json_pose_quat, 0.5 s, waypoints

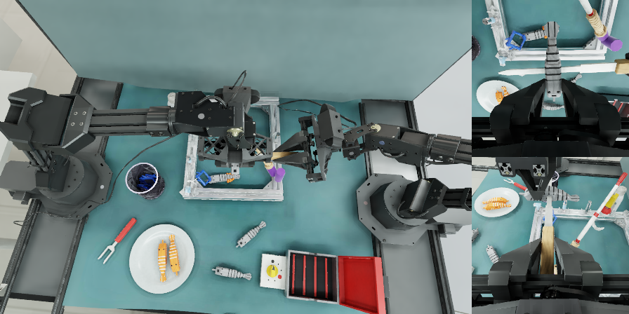R 66 -107 210, -11 91 -40, 99 13 1, 15. L 36 -6 225, 2 0 -100, 5 -100 0, 20. Camera -175 -21 802, 36 2 -93, 7 -100 1
{"right": {"position": [0.066, -0.107, 0.210], "rotation": [0.408, -0.551, -0.631, -0.363], "gripper": 0.015}, "left": {"position": [0.036, -0.006, 0.225], "rotation": [0.001, -1.000, -0.023, -0.009], "gripper": 0.020}}

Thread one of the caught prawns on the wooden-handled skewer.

{"right": {"rotation": [0.408, -0.551, -0.630, -0.364], "gripper": 0.000}, "left": {"position": [0.038, -0.023, 0.226], "rotation": [0.005, -1.000, -0.021, -0.007], "gripper": 0.004}}
